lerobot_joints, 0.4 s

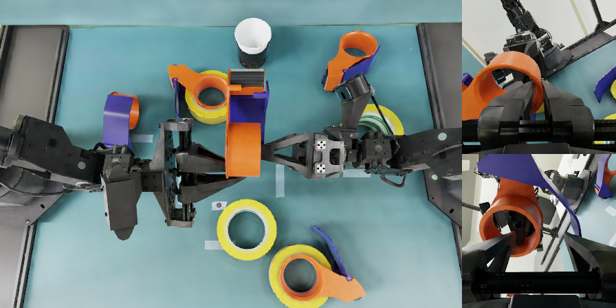R joints 0 -1 56 2 -56 70, -2 -33 216, 1 100 2, 33 2 -94, 62. L joints -9 -2 49 -9 -47 38, -36 8 236, -1 -100 -1, -85 1 -53, 6. Camera -135 -4 679, 28 4 -96, 1 -100 -4
{"right_j1.pos": -0.3, "right_j2.pos": -1.2, "right_j3.pos": 55.7, "right_j4.pos": 1.9, "right_j5.pos": -55.8, "right_j6.pos": 70.3, "right_grip.pos": 99, "left_j1.pos": -8.8, "left_j2.pos": -1.7, "left_j3.pos": 48.5, "left_j4.pos": -9.4, "left_j5.pos": -47.1, "left_j6.pos": 37.9, "left_grip.pos": 9}

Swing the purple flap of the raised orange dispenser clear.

{"right_j1.pos": -1.0, "right_j2.pos": 0.7, "right_j3.pos": 53.5, "right_j4.pos": 1.4, "right_j5.pos": -55.6, "right_j6.pos": 70.5, "right_grip.pos": 100, "left_j1.pos": -8.8, "left_j2.pos": -1.7, "left_j3.pos": 48.4, "left_j4.pos": -9.4, "left_j5.pos": -47.2, "left_j6.pos": 38.0, "left_grip.pos": 0}
